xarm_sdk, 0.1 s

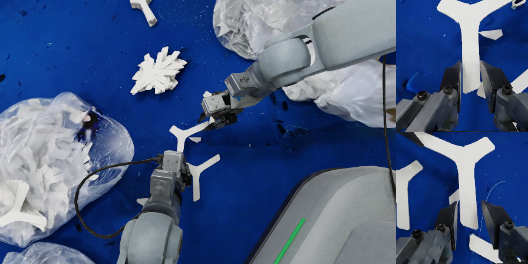R 345 -147 62, 29 52 -80, 87 -49 0, 27. L 345 -38 64, 29 -52 -80, -87 -49 1, 19. Camera 250 -1 758, 13 -17 -98, -81 -59 0
right.set_servo_cartesian([345.4, -147.1, 62.2, 179.9, -36.5, 60.7])
right.set_gripper_position(228)
left.set_servo_cartesian([344.8, -38.5, 63.9, 179.2, -36.5, -59.9])
left.set_gripper_position(162)

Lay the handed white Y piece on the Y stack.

right.set_servo_cartesian([344.5, -146.9, 62.0, 179.9, -36.5, 60.7])
right.set_gripper_position(118)
left.set_servo_cartesian([345.2, -38.5, 64.1, 179.2, -36.6, -59.9])
left.set_gripper_position(104)
